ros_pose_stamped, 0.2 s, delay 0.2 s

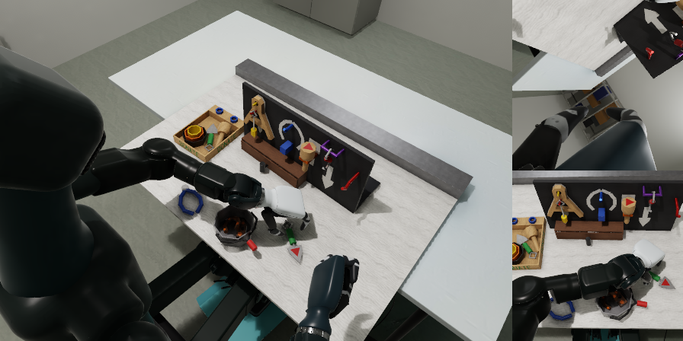R 380 -352 255, 89 -8 -46, 34 78 52, 22, tips -6 71 199, 0 111 197, -12 80 139, -35 88 135, -57 99 133. L 473 -154 54, -14 -22 -97, 84 -54 1, 46, tips -17 72 180, -7 171 173, 5 111 123, 28 117 119, 51 127 115. Camera 28 -422 942, 47 43 -77, 67 -74 0
right_pose: {position: {x: 0.3797, y: -0.3517, z: 0.2550}, orientation: {x: 0.299, y: 0.799, z: 0.138, w: 0.503}}
right_gripper: {position: 0.0215}
right_thumb: {thumb_x: -0.0065, thumb_y: 0.0713, thumb_z: 0.1995}
right_index: {index_x: 0.0001, index_y: 0.1114, index_z: 0.1966}
right_middle: {middle_x: -0.0121, middle_y: 0.0802, middle_z: 0.1386}
right_ring: {ring_x: -0.0349, ring_y: 0.0884, ring_z: 0.1347}
right_little: {little_x: -0.0573, little_y: 0.0993, little_z: 0.1333}
left_pose: {position: {x: 0.4727, y: -0.1541, z: 0.0539}, orientation: {x: 0.871, y: 0.473, z: -0.114, w: 0.066}}
left_gripper: {position: 0.0464}
left_thumb: {thumb_x: -0.0169, thumb_y: 0.0721, thumb_z: 0.1799}
left_index: {index_x: -0.0073, index_y: 0.1707, index_z: 0.1730}
left_middle: {middle_x: 0.0049, middle_y: 0.1108, middle_z: 0.1231}
left_ring: {ring_x: 0.0280, ring_y: 0.1172, ring_z: 0.1188}
left_little: {little_x: 0.0512, little_y: 0.1274, little_z: 0.1150}

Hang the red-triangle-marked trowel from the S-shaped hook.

right_pose: {position: {x: 0.3812, y: -0.3517, z: 0.2584}, orientation: {x: 0.299, y: 0.797, z: 0.139, w: 0.505}}
right_gripper: {position: 0.0253}
right_thumb: {thumb_x: -0.0066, thumb_y: 0.0722, thumb_z: 0.1993}
right_index: {index_x: 0.0000, index_y: 0.1105, index_z: 0.1963}
left_pose: {position: {x: 0.4703, y: -0.1560, z: 0.0493}, orientation: {x: 0.873, y: 0.471, z: -0.112, w: 0.065}}
left_gripper: {position: 0.0437}
left_index: {index_x: -0.0074, index_y: 0.1714, index_z: 0.1729}
